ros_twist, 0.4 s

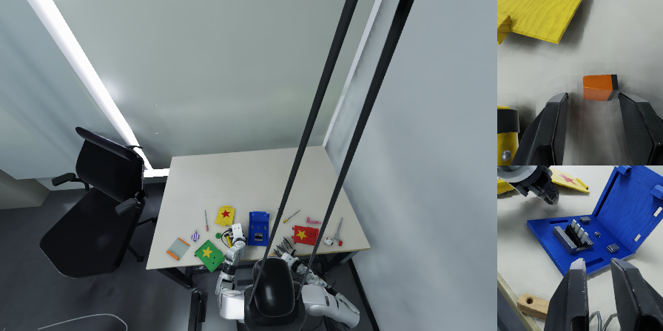R 229 -72 82, 77 60 -19, 62 -68 37, 14. L 365 119 15, 77 10 -63, 12 -99 -1, 33. Camera -77 75 1094, 65 -4 -76, -9 -100 -2

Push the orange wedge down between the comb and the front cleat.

right_twist: {linear: {x: 0.000, y: 0.000, z: 0.000}, angular: {x: 0.00, y: 0.00, z: 0.00}}
right_gripper: {position: 0.013}
left_twist: {linear: {x: 0.000, y: -0.001, z: 0.000}, angular: {x: 0.01, y: 0.00, z: 0.01}}
left_gripper: {position: 0.003}
